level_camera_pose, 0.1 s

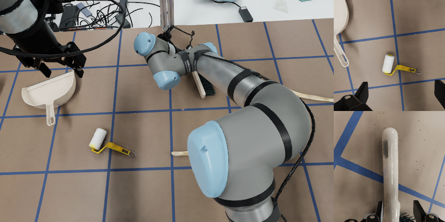R 64 784 583, 53 79 32, 69 -62 38, 45. L -288 464 319, 4 100 -6, 100 -4 -7, 88. Camera 824, -4 91 41, 100 5 0
R516696396553579532569438538045 L428616330504600494600496493088

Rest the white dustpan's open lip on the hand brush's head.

R516689396553579532569438537045
